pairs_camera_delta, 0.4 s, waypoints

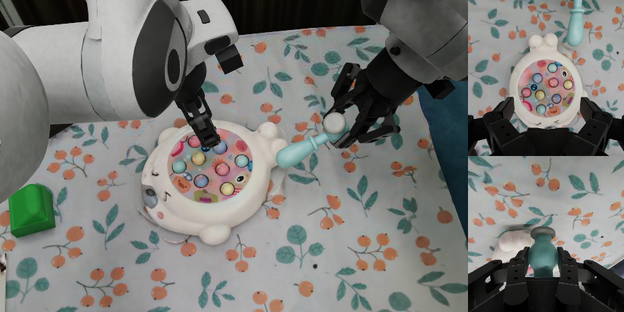R 167 -43 817, -49 57 65, 37 82 -44, 36. L -47 -57 751, 22 41 89, 37 81 -46, 85. Camera 834, 0 -46 -89

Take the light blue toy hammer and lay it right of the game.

R: position x=+62 y=+44 z=+6 rotation rx=-1.1 ry=-2.6 rz=+2.4 grip=-35 | L: position x=-51 y=+15 z=-40 rotation rx=+0.0 ry=-1.1 rz=+1.2 grip=+1
